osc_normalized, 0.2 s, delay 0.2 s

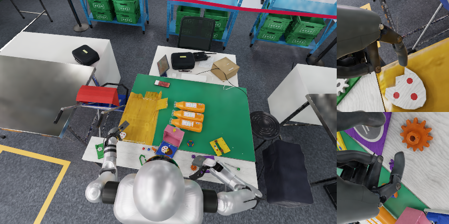R 273 -244 53, 0 2 -100, 49 87 2, 37, tips 16 98 123, 8 134 140, -4 97 79, -24 102 82, -45 98 76. L 480 391 58, 20 -25 -95, -89 -45 -7, 71, tips -6 -71 136, -7 -150 145, -11 -95 78, -31 -98 78, -52 -94 71. Camera -85 -23 1341, 54 2 -84, 8 -100 3

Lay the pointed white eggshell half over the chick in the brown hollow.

[0.000, 0.000, 0.000, 0.000, 0.000, 0.000, 0.27, 0.000, 0.000, 0.000, 0.000, 0.000, 0.000, 0.000, 0.000, 0.000, 0.000, 0.000, 0.000, 0.000, 0.000, 0.000, 0.049, 0.030, -0.102, 0.009, 0.003, 0.001, -0.33, 0.000, 0.000, 0.000, 0.000, 0.000, 0.000, 0.000, 0.000, 0.000, 0.000, 0.000, 0.000, 0.000, 0.000, 0.000]
